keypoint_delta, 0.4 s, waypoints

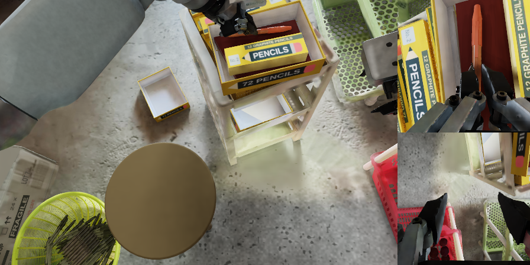R 190 386 198, -15 97 17, -12 -19 97, 55. L 43 475 406, 48 85 22, 2 24 -97, 8. Camera 1071, -15 92 36, 99 16 0

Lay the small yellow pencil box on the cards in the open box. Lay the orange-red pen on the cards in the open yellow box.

R501501499500501495499500504 L498505499501497508501501492
